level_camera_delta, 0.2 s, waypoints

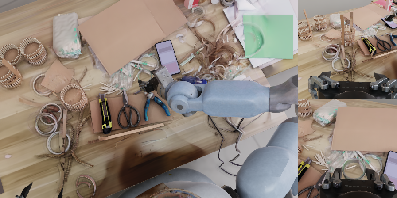R -15 1196 441, -40 77 51, 79 0 62, 55. L -334 1136 36, 14 64 76, 98 -1 -18, 103. Camera 1322, 0 96 28, 100 0 0

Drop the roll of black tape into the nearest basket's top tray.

R465496484500497501485 L500500500500500500501
